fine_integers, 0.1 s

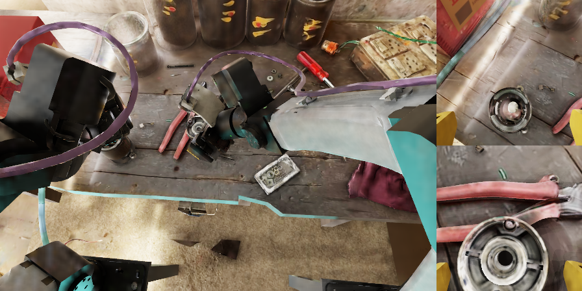R 314 82 26, 23 62 -75, 93 -38 -2, 79. L 245 253 173, 59 35 -73, 51 -86 -1, 77. Camera 54 3 547, 39 8 -92, 9 -100 -5
31358,8189,2617,-21708,-14459,-7985,7926,24516,25266,17317,-26508,-7189,-10546,7672

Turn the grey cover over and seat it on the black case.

31907,9250,2820,-21459,-14378,-8482,7960,24513,25270,17312,-26514,-7191,-10540,7788
